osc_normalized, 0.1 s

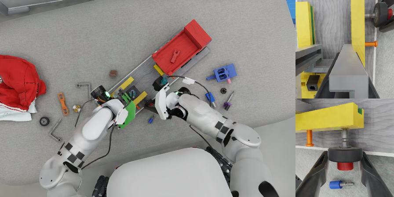R 274 -24 28, 25 63 -74, 44 -75 -49, 29. L 289 41 77, 24 -43 -87, -89 -46 -2, 10. Camera 204 9 1023, 9 -3 -100, -22 -97 1

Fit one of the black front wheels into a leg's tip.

[-0.006, -0.005, 0.001, 0.003, -0.003, 0.015, 1.00, -0.003, 0.003, -0.001, 0.000, 0.000, 0.000, 1.00]
